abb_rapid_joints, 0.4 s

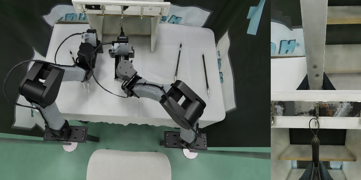R joints 54 111 64 63 50 -13, 397 30 276, 98 6 18, 5 -100 2, 6. L joints -19 110 46 54 -20 -3, 493 191 134, 99 2 -16, 2 -100 -1, 12. Camera -46 -47 871, 32 1 -95, 6 -100 1
T_ROB_R: MoveAbsJ [54.0,110.9,63.8,62.8,49.7,-13.1], vmax, fine, tool0;
T_ROB_R: g_MoveTo 6.2;
T_ROB_L: MoveAbsJ [-19.1,109.7,46.4,53.6,-20.1,-3.0], vmax, fine, tool0;
T_ROB_L: g_MoveTo 11.8;

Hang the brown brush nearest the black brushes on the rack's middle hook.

T_ROB_R: MoveAbsJ [53.4,112.1,65.1,62.7,49.7,-13.0], vmax, fine, tool0;
T_ROB_R: g_MoveTo 0.0;
T_ROB_L: g_MoveTo 5.3;
